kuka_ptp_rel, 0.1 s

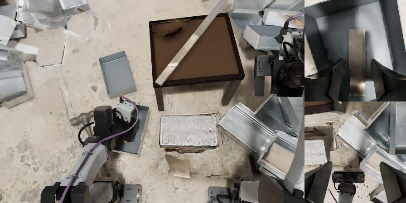R joints -12 86 111 -88 -5 -10, 274 -271 316, 45 -1 -89, -2 -100 0, 87. L joints 3 68 21 -5 18 21, 256 190 30, 60 -29 -75, -43 -90 0, 51. Camera -9 -3 884, 40 10 -91, 4 -99 -10

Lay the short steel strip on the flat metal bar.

L: PTP_REL {A1 0.12, A2 0.24, A3 -0.28, A4 0.22, A5 0.10, A6 0.16}
L: GRIP(50.5)
